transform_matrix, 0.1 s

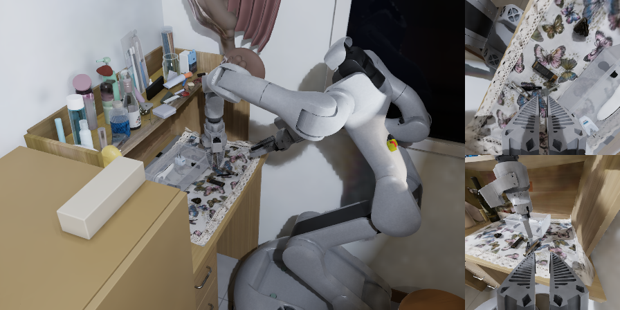R 346 -182 91, 82 21 -53, 25 -97 -1, 38. L 486 -82 46, 6 -9 -99, 86 51 0, 19. Camera -124 1236 1090, 31 -77 -56, -93 -37 0
right matrix: 0.512 0.248 0.823 0.346 0.126 -0.969 0.213 -0.182 0.850 -0.005 -0.527 0.091; gripper: 0.038
left matrix: -0.508 0.860 0.056 0.486 0.855 0.511 -0.093 -0.082 -0.108 0.001 -0.994 0.046; gripper: 0.019

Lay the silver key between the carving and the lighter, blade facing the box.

right matrix: 0.512 0.248 0.823 0.346 0.127 -0.969 0.213 -0.182 0.850 -0.005 -0.527 0.091
left matrix: -0.507 0.860 0.055 0.487 0.855 0.510 -0.092 -0.084 -0.108 0.001 -0.994 0.037
